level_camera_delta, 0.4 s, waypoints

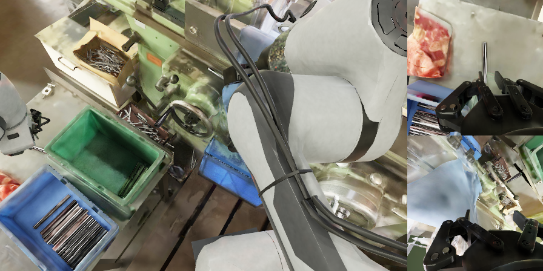R 146 447 344, -12 88 46, -97 -2 -22, 87. L -419 760 306, -19 98 6, 31 0 95, 30. Camera 848, 10 90 42, 99 -11 0

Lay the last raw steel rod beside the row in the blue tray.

R500500500500500500501 L485558507500498500501
